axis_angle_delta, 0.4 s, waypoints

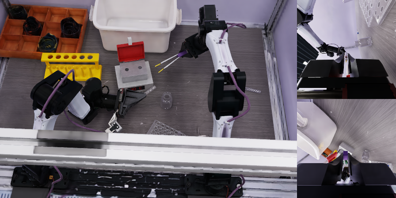R 469 -193 157, 37 23 -90, -75 -50 -43, 14. L 291 -41 115, -10 -99 -2, 24 0 -97, 11. Camera -391 -88 1284, 50 2 -87, 5 -100 0

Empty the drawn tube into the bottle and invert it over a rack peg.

right position: -4.3 -4.3 -12.3; rotation: -0.18 0.81 -0.56 31.7; gripper: 0.0
left position: -0.2 -1.4 -2.0; rotation: 0.54 0.09 -0.83 2.4; gripper: 0.0
